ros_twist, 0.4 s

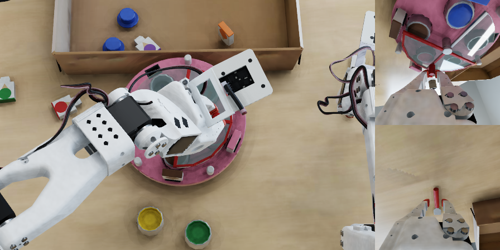R 202 -211 40, 34 -11 -94, 31 95 0, 20. L 184 -46 73, 38 -51 -77, 90 38 19, 9. Camera -120 -2 700, 42 -3 -91, -4 -100 1

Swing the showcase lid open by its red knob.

right_twist: {linear: {x: 0.000, y: 0.000, z: 0.000}, angular: {x: 0.00, y: 0.00, z: 0.00}}
right_gripper: {position: 0.020}
left_twist: {linear: {x: 0.070, y: 0.022, z: 0.016}, angular: {x: -0.02, y: 0.02, z: 0.26}}
left_gripper: {position: 0.000}
